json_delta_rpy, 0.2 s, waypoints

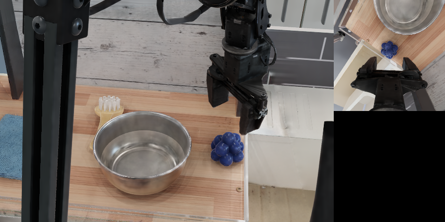R 325 -120 76, 1 -1 -100, 77 64 0, 56. Camera -155 -107 471, 76 11 -64, 14 -99 0

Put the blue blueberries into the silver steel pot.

{"arm": {"position": {"x": -0.9, "y": 1.9, "z": -4.8}, "rotation": {"roll": 0.3, "pitch": 0.3, "yaw": -6.8}}}
